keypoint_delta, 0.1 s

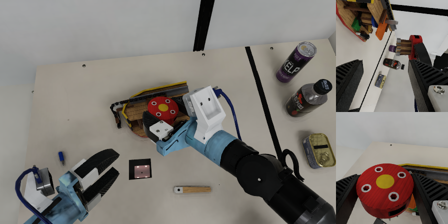R -13 478 205, -64 44 63, 76 31 57, 68. L -118 497 86, 58 36 73, 14 -93 34, 61. Camera 710, 0 92 39, 100 0 0

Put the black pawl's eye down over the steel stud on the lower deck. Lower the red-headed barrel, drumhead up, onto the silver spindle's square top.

R489505512549501553493461505 L489500509500558487469535477
